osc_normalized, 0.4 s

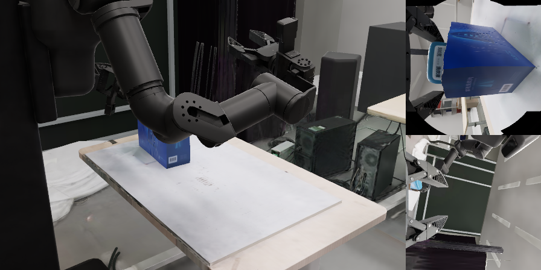R 419 -172 476, 4 96 26, 98 -9 18, 69. L 391 249 179, 58 -74 -34, 78 62 -1, 107. Camera -375 -1066 669, 55 74 -38, 80 -59 0

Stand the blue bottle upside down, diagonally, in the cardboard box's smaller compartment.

[0.000, 0.000, 0.000, 0.000, 0.000, 0.000, -0.29, -0.054, 0.070, 0.102, 0.000, 0.000, 0.000, -1.00]
